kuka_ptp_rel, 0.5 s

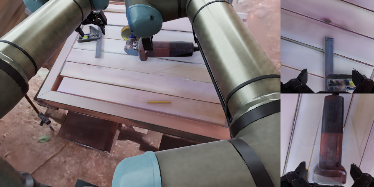R joints 115 -60 70 -108 -92 -79, 613 169 202, 13 1 -99, -96 -24 -12, 87. L joints 94 -68 85 -107 -92 -14, 622 422 177, 0 -2 -100, -33 94 -2, 87. Camera 152 -27 768, 38 26 -89, 29 -94 -16

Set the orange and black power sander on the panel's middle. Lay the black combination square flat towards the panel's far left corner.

R: PTP_REL {A1 0.00, A2 -0.29, A3 -1.12, A4 1.39, A5 -0.01, A6 0.00}
R: GRIP(87.3)
L: PTP_REL {A1 0.00, A2 -0.30, A3 -1.17, A4 1.48, A5 0.00, A6 0.00}
L: GRIP(87.4)
